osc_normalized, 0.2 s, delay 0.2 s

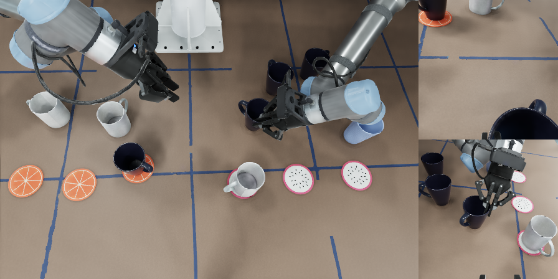R 472 -44 263, 11 64 -76, 99 0 14, 34. L 475 198 85, -20 -62 -76, -98 15 14, 11. Camera 836 -5 808, -40 7 -92, 6 100 5

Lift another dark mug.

[0.000, 0.000, 0.000, 0.000, 0.000, 0.000, 0.24, 0.002, 0.000, -0.001, -0.006, 0.005, 0.003, 1.00]
